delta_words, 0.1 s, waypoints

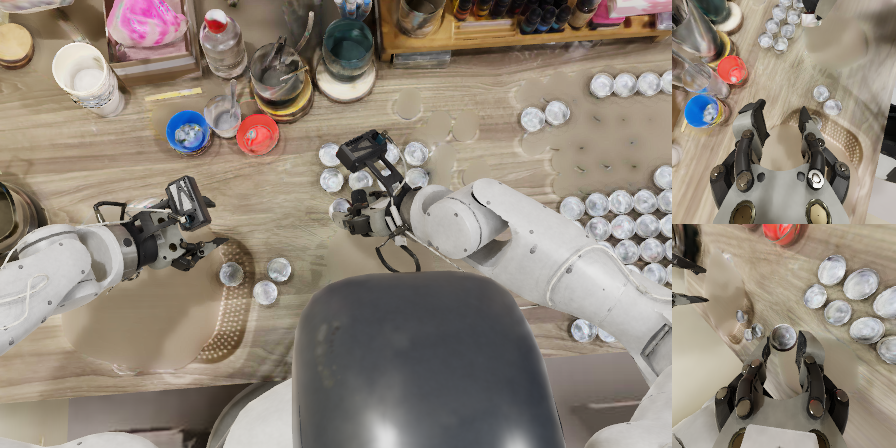R 16 1254 214, -64 75 16, 71 51 49, 37. L -179 1235 192, 70 64 34, 42 2 -91, 42. Camera 1342, 0 99 16, 100 0 0

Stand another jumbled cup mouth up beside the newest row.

R left 2 down 10 away 2 tipaway 4 ccw 1 tipright 7 close 2 L left 29 down 3 away 1 tipnear 3 tipleft 5 open 1
